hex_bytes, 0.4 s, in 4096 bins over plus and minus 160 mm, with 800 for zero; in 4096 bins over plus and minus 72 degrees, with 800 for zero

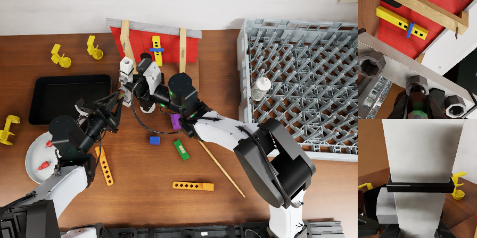R -143 601 351, -89 7 45, 46 14 88, 24. L -174 618 309, 47 14 87, -34 -88 32, 17. Camera 792, 0 93 36, 100 0 0

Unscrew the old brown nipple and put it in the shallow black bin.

7FD7EF808800800800E068037FB7FE800800800F7E
